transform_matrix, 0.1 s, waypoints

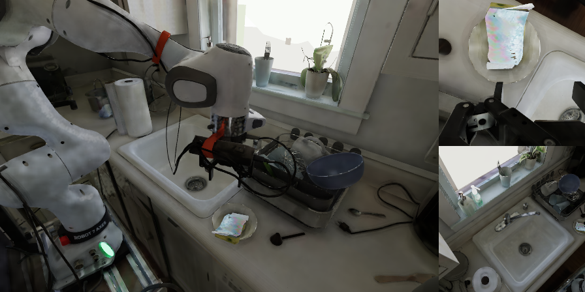R 320 -269 180, -2 3 -100, -49 87 4, 80. Camera 2 -584 589, 57 61 -55, 72 -69 -1
matrix: -0.873 -0.487 -0.021 0.320 -0.487 0.873 0.030 -0.269 0.003 0.036 -0.999 0.180; gripper: 0.080

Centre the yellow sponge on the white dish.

matrix: -0.878 -0.476 -0.045 0.306 -0.477 0.879 0.008 -0.296 0.036 0.029 -0.999 0.148; gripper: 0.079
